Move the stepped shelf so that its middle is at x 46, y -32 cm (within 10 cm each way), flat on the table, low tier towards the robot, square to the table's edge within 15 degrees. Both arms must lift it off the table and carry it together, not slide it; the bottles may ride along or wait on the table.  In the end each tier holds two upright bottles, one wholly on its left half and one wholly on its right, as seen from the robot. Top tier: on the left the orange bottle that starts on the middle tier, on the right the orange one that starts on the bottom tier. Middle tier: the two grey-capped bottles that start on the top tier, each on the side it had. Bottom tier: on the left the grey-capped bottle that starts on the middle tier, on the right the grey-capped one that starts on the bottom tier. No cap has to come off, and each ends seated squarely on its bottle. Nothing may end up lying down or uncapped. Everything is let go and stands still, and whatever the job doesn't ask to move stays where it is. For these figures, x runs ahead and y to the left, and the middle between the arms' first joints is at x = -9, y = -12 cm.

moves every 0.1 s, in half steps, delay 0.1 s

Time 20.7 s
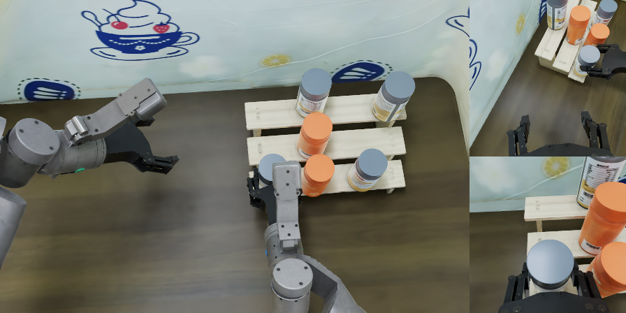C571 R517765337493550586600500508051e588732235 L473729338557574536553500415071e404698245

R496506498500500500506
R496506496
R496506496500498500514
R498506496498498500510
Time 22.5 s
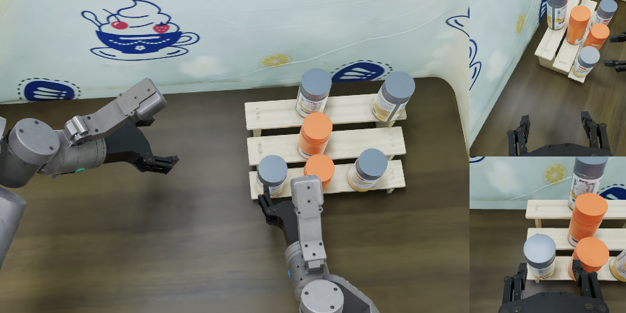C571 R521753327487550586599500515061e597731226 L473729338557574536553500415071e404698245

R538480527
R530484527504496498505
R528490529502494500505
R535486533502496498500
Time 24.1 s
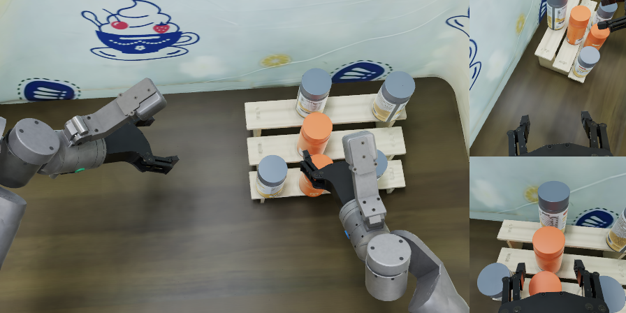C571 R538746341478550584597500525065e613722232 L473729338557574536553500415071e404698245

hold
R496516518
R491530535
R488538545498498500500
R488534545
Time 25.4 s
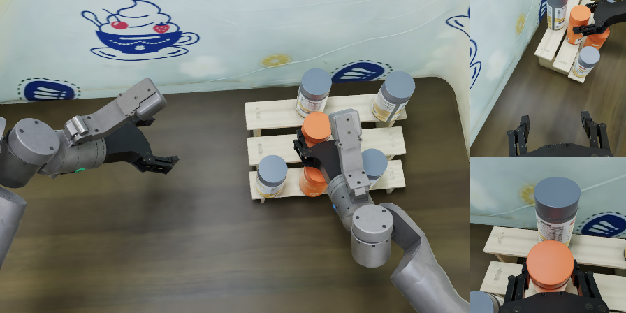C571 R535756354478550584597500526052e607724240 L473729338557574536553500415072e404698245

R498478500500500500492
R498456500500500500492
R500462504
R502484504
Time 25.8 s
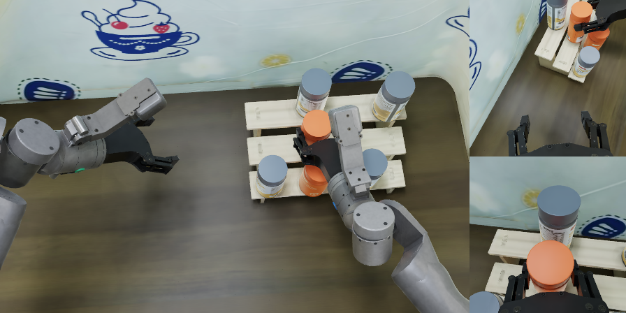C571 R535752353477550583597500526051e607724241 L473729338557574536553500415072e404698245

hold
hold
R488480497500502500490
R474462494500504500490
R452448500502504502490
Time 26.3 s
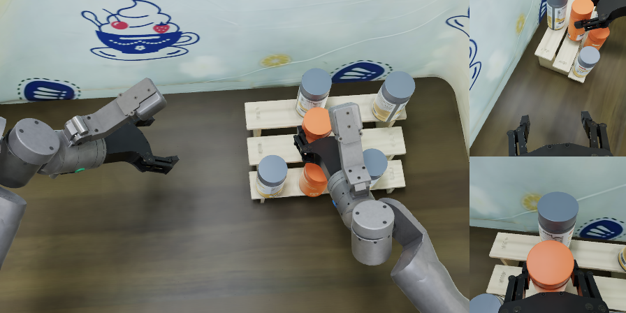C571 R534749353479551584597499525051e605725242 L473729338557574536553500415072e404698245

R445448505502506502490
R439458513
R438468521502504502490
R447484533
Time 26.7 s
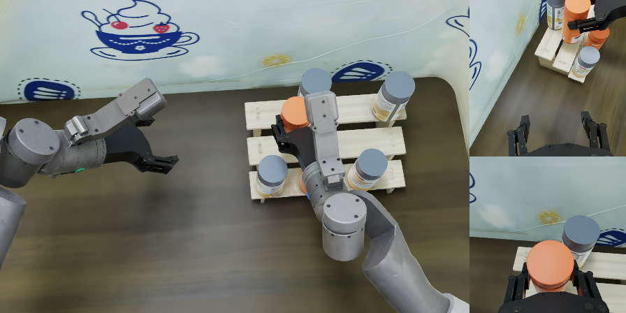C571 R524741355482550585598500521051e594727246 L473729338557574536553500415072e404698245

R452492540500504500490
R473496528
R480506522
R488516525500502500490
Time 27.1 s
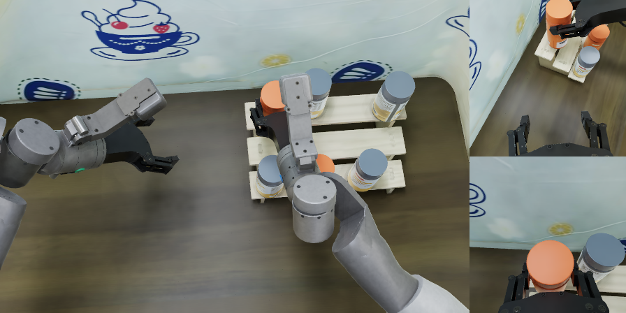C571 R516740361484550585598500519051e585727253 L473729338557574536553500415072e404698245

R486516525
R486512521
R491512511
R495512506
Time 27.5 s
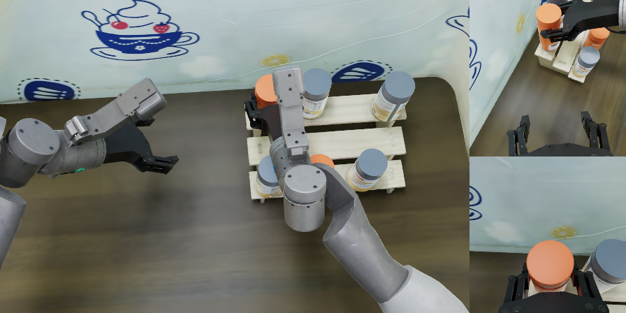C571 R514743365485550585598500518051e582727255 L473729338557574536553500415072e404698245

R496514504
R496514504
R496514502
R496508502
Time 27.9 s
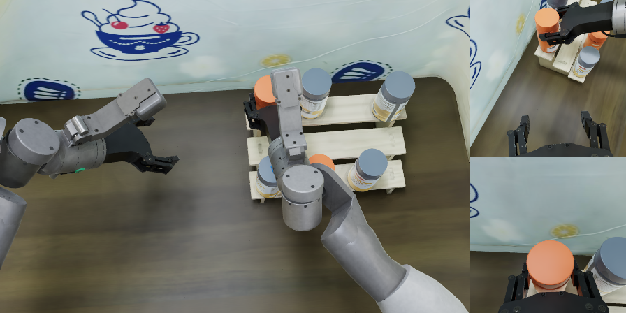C571 R514746366485550585598500518051e582727255 L473729338557574536553500415072e404698245

R498504500500502500506
R498502500
R498502500500500500514
R498502498500500500510
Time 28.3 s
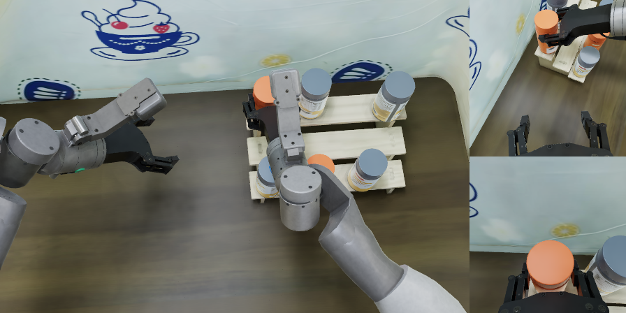C571 R514746366485550585599500517053e582727255 L473729338557574536553500415072e404698245

R498502498500500500506
hold
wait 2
R503488486
R504476472
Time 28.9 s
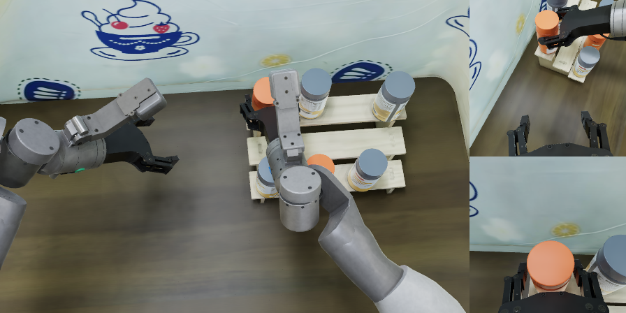C571 R514746365485550585599500517061e582727255 L473729338557574536553500415072e404698245

R508464457
R511458447500496500500
R524462456
R541468470500496500500
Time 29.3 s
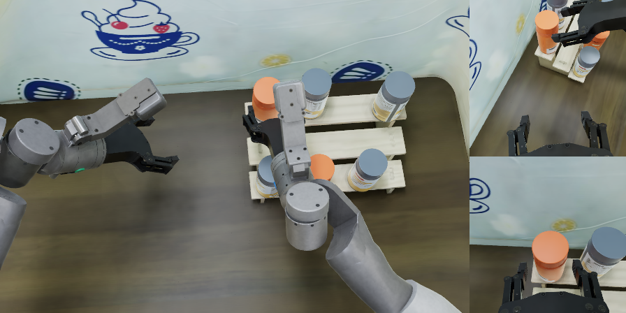C571 R515739357484550585598500518061e585728250 L473729338557574536553500415072e404698245

R553478487500494500500
R560484497
R542494502
R532500505500496500505
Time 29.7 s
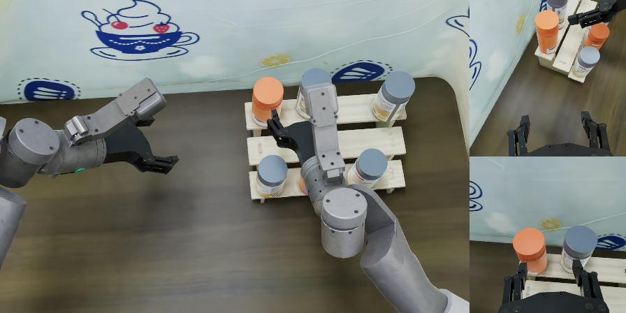C571 R525735354482550585598500521061e594727247 L473729338557574536553500415072e404698245

R532502507500494500505
R543500510
R524500504
R518500504
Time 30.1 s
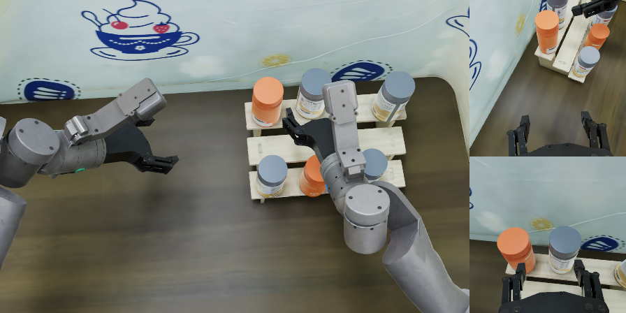C571 R531735355480550584597499523065e600725246 L473729338557574536553500415072e404698245

R516502505500498502500
R520502506
R520502506500498500500
R516502505
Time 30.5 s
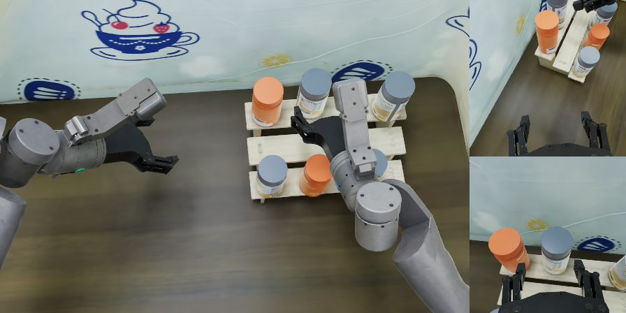C571 R534735356479550584597500525065e603724246 L473729338557574536553500415072e404698245

R516502505
R516502505
R512502503
R506502503
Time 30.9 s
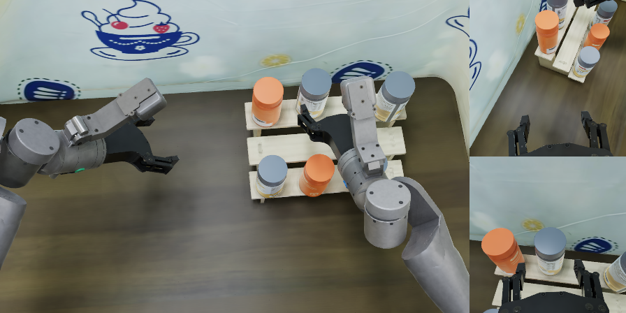C571 R537735357478549584597500525065e605723245 L473729338557574536553500415072e404698245

hold
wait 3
R497516516498498500500
R491532533
R490538545
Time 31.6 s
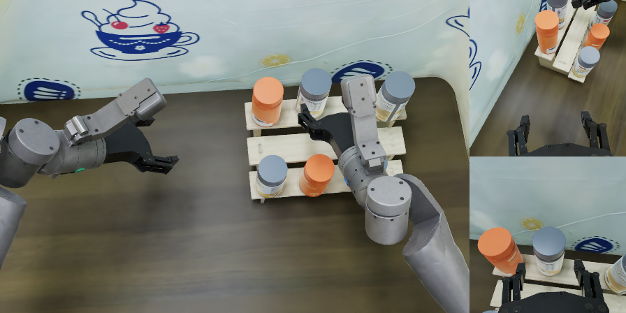C571 R537738359478550584597500526065e605723246 L473729338557574536553500415072e404698245

R486534543
R491522529
R492516525
R492516527
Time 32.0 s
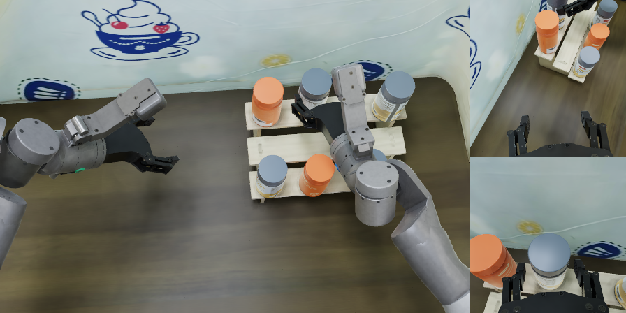C571 R535744367478550583597500526065e602722251 L473729338557574536553500415072e404698245

R492510521
R495502510500500500477
R498500504502500500477
R498498502502500500485
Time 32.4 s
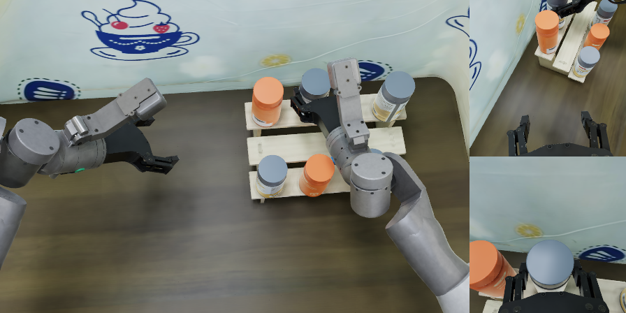C571 R534746370478550584597500526055e601722253 L473729338557574536553500415072e404698245

R498498500500498500492
R500478500500498500492
R500456500500500500492
R502460504
